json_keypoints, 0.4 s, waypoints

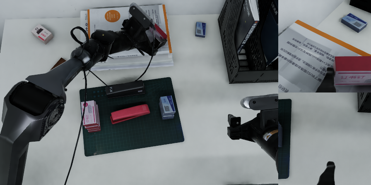R 200 -287 175, 61 4 -79, 6 -100 0, 74. L 501 -80 99, 50 -69 -52, -81 -59 1, 68. Camera -3 -10 854, 38 -2 -93, -3 -100 0
{"right": {"points": [126.3, -291.4, 270.1, 196.5, -240.3, 174.9, 202.6, -333.9, 175.4]}, "left": {"points": [440.9, 3.2, 160.9, 465.3, -106.0, 99.2, 536.1, -54.3, 98.0]}}

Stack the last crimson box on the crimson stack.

{"right": {"points": [126.3, -291.6, 270.0, 196.5, -241.0, 174.8, 202.5, -333.5, 175.3]}, "left": {"points": [435.4, 9.2, 188.2, 460.9, -99.2, 127.5, 525.4, -49.2, 120.5]}}
